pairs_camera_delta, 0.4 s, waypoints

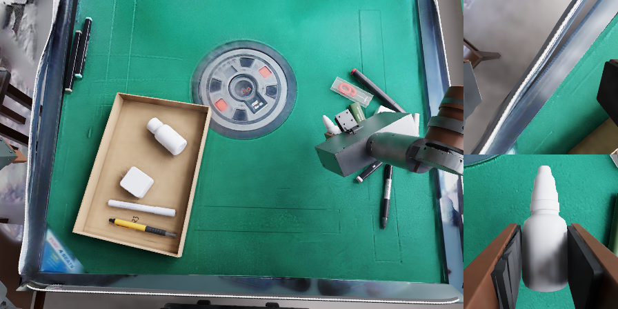R 212 -38 718, -17 -16 97, 88 -46 8, 24. L -442 30 693, 3 -3 100, 77 -64 -4, 72. Camera 758, -3 -24 -97

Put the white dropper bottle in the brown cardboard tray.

R: position x=-127 y=-8 z=-2 rotation rx=+0.7 ry=-2.7 rz=-12.8 grip=-24 | L: position x=+0 y=+2 z=+2
